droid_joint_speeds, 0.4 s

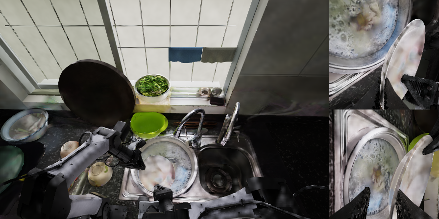R joints 97 100 58 -20 48 -17, 82 77 106, 71 39 -59, 64 0 77, 36. L joints -16 75 50 -63 41 -4, 166 146 137, -16 -63 -76, -18 -74 65, 6. Camera -110 24 832, 67 4 -74, 4 -100 -2

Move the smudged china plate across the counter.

[0.01, 0.01, 0.13, -0.28, 0.03, 0.08, 0.72, -0.01, -0.01, -0.01, 0.02, -0.05, -0.02, 1.00]
